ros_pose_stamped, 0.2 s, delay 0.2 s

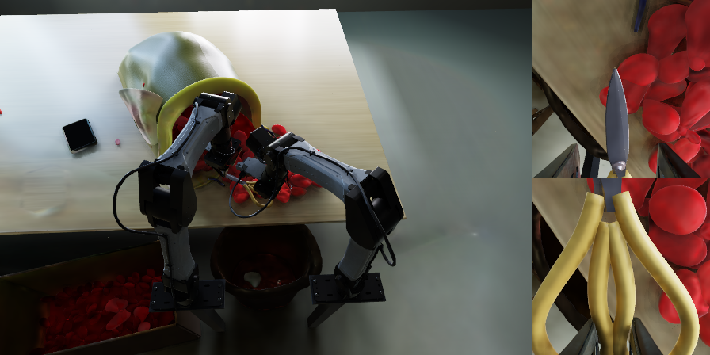R 260 -5 134, 9 18 -98, 87 -50 -1, 21. L 327 112 175, -1 -1 -100, 87 -50 0, 46. Camera -189 17 898, 55 -3 -83, -4 -100 0
right_pose: {position: {x: 0.2597, y: -0.0047, z: 0.1337}, orientation: {x: -0.861, y: -0.498, z: -0.085, w: 0.057}}
right_gripper: {position: 0.0215}
left_pose: {position: {x: 0.3272, y: 0.1125, z: 0.1755}, orientation: {x: 0.865, y: 0.501, z: -0.006, w: 0.001}}
left_gripper: {position: 0.0460}

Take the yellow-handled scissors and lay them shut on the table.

right_pose: {position: {x: 0.2598, y: -0.0046, z: 0.1338}, orientation: {x: -0.861, y: -0.498, z: -0.085, w: 0.057}}
right_gripper: {position: 0.0158}
left_pose: {position: {x: 0.3255, y: 0.1110, z: 0.1597}, orientation: {x: 0.864, y: 0.503, z: -0.003, w: -0.001}}
left_gripper: {position: 0.0453}
